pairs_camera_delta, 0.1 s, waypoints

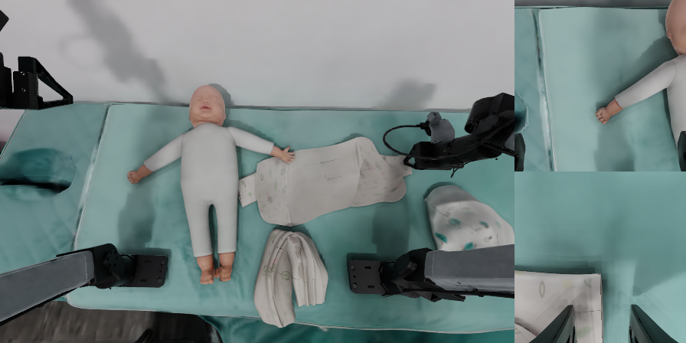R 448 -30 583, 1 12 99, 100 2 -1, 35. L -360 -120 327, 3 -7 100, 100 3 -2, 98. Camera 560, -1 -37 -93

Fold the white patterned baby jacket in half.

R: position x=-1 y=+1 z=+1 rotation rx=+0.0 ry=-0.1 rz=-0.3 grip=-35
